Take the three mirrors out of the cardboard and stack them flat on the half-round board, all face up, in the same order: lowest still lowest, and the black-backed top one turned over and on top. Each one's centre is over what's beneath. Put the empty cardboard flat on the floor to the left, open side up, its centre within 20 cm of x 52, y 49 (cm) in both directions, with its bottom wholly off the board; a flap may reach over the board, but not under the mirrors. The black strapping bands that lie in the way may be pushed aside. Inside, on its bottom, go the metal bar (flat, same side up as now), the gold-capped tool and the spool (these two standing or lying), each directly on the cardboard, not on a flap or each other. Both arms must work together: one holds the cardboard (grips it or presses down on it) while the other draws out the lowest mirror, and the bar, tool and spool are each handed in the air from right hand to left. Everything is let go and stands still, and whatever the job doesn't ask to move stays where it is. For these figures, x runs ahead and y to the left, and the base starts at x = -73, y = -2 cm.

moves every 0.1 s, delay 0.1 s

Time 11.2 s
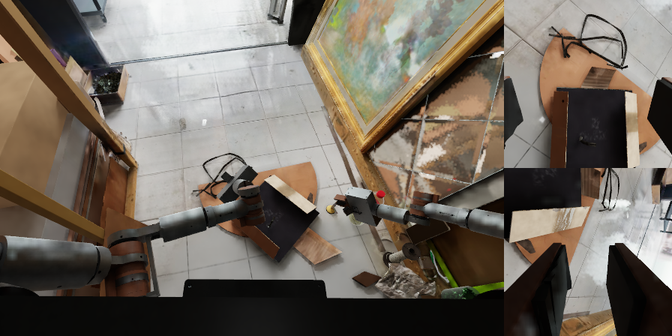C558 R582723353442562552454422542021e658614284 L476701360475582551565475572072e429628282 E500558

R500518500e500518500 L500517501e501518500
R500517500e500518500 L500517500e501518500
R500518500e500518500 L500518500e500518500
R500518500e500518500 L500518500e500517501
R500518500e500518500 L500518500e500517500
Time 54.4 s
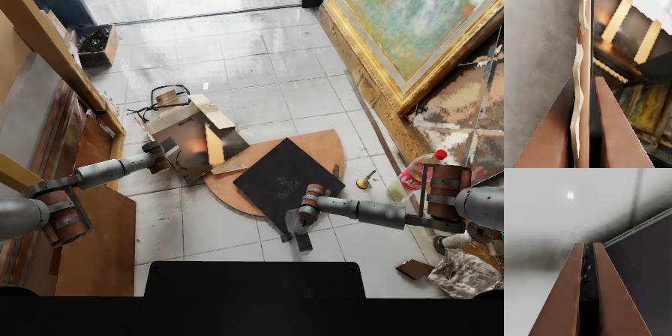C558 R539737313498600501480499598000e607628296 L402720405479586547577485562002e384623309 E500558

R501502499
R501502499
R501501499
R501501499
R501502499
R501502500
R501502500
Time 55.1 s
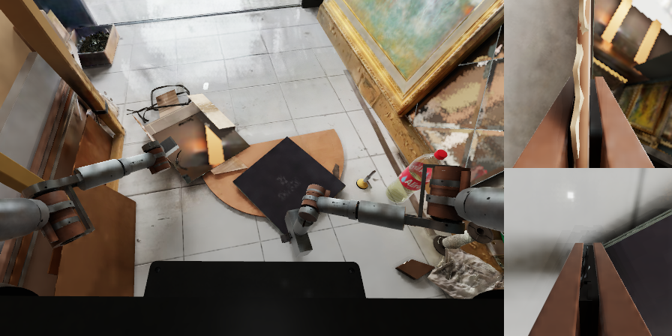C558 R539738313498600501480499598000e607628295 L402720405479586547577485562002e384623309 E500558

R501502499
R501501499
hold
R501502499 L502500500
R502502499 L504500500
L509500501
R501501499 L512500502501500499499
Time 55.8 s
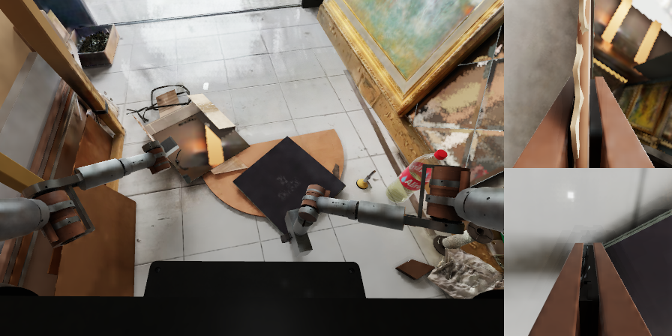C558 R539738313498600500480499598000e607628295 L402720405478586547577486562002e384623310 E500558

R501500499 L515500503501500498499
L517500502501500498499
L517500502
L517501502501500498499
R501502500 L517500502
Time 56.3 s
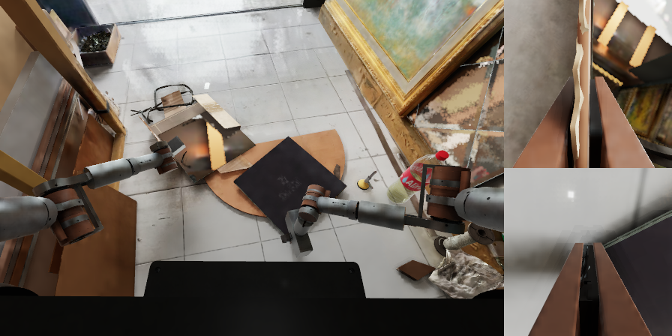C558 R539738312498600500480499598000e607628295 L410720406480585548576483563002e390622310 E500558

L517500501501500499499
R500500500 L517500501502500499499
L517501500501499498499
L517501499
L518500500501500499499
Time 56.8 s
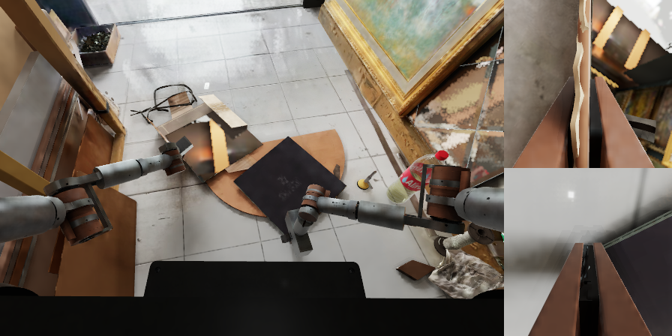C558 R539738312498600500480499598000e607628295 L419721406482585549575479563002e396622311 E500558

L518501500502500499499
L517501499
L517501498501499499499
L517501499
L517502498501499499499
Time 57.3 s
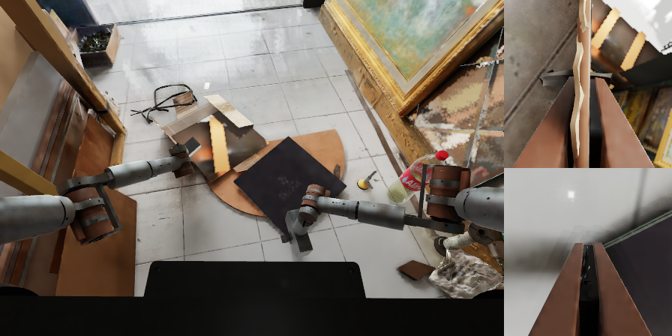C558 R539738312498600500480499598000e607628295 L427721405482584551573476564002e403622311 E500558

R502502499 L517502497
R510510499 L517502497501499499499
R504503499 L518502496
R520514498500500496500e504502497 L516502496501499499499
R505504499 L516501497
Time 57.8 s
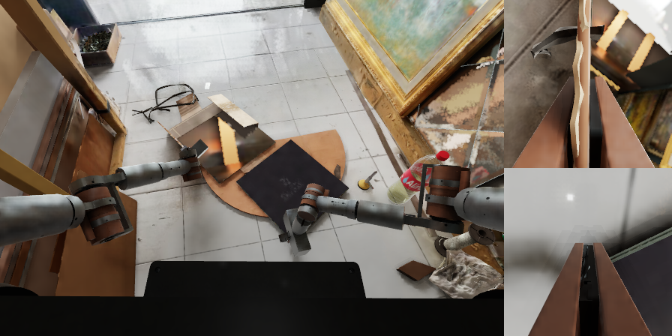C558 R538737313497600501480499598000e606628295 L436722403482583552570474566003e410620311 E500558

R502501499 L511502498500500499499
R512508498 L507501499
R503503499 L505500499
L502501499
hold
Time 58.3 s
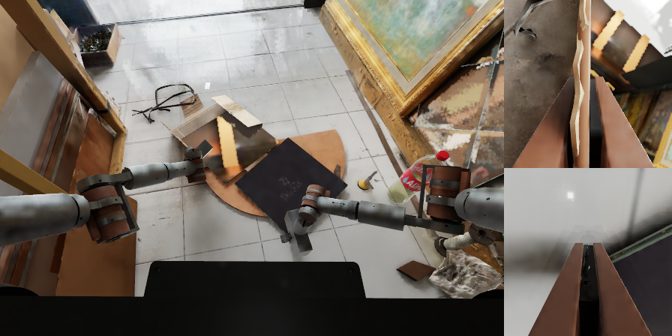C558 R539738313498600501480499598000e607628295 L440722403483583553570472566002e414619311 E500558

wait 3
L502500500501500500499
L504501500501500499499
L507502500502500498499
L509502501503499497499
L509503500503499497499
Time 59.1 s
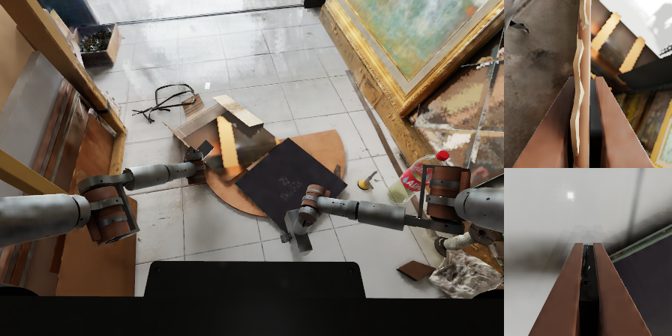C558 R538737313498600501479499598000e607628295 L442722403484582555569469566002e415619310 E500558

R511509498 L509502500503499496499
R512509498 L510502500503499496499
R504503499 L511503500503499497499
R502501500 L507502500502499498499
L505501499
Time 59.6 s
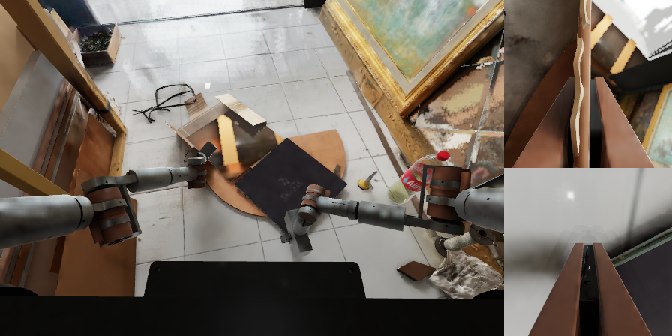C558 R539738313498600501479499598000e607628295 L446723404488579560566461565002e417619310 E500558

L503501500
hold
L500500500500500500499 B500500500
L500500500
hold
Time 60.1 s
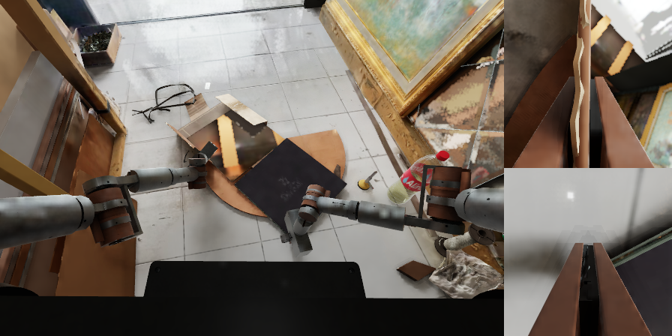C558 R539738313498600501479499598000e607628295 L447723404488579560565461565002e418619310 E500558

hold
hold
R501502499
R501503499
R501503500
